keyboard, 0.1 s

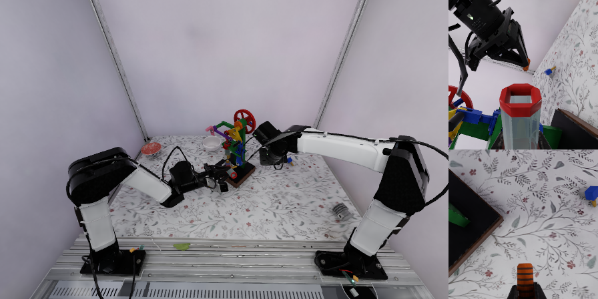R 188 490 517, 8 82 57, 100 -9 -1, 12. L 8 487 452, 93 0 38, 12 94 -31, 24. Camera 666, -1 64 77, 100 2 0

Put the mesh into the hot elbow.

R> a9 r5 s11 q1 x12 L> x24
